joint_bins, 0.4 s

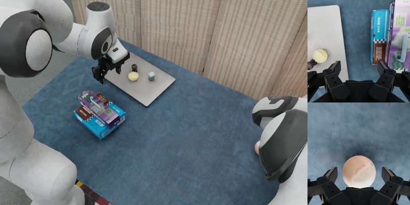R joints -17 29 15 -121 5 146 26, 570 -244 36, -3 17 -99, -98 -20 0, 85. L joints 7 0 11 -142 3 144 71, 457 398 148, 2 4 -100, -98 18 -1, 72. Camera -62 -162 943, 51 34 -79, 56 -83 0

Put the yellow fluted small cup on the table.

127 128 129 128 128 128 128 230 131 155 120 158 124 126 150 215
